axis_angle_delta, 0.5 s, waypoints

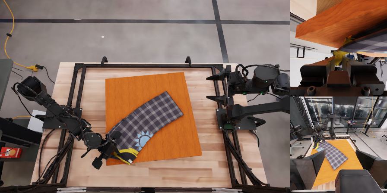R 25 -240 374, 12 94 -33, 99 -13 0, 80. L -221 145 127, -43 -72 -55, 86 -50 -1, 12. Camera -307 19 1024, 41 0 -91, 1 -100 0

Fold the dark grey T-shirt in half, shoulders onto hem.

right position: 0.0 0.0 0.0
left position: -4.1 -4.3 0.0; rotation: 0.03 0.01 1.00 12.3; gripper: 0.0
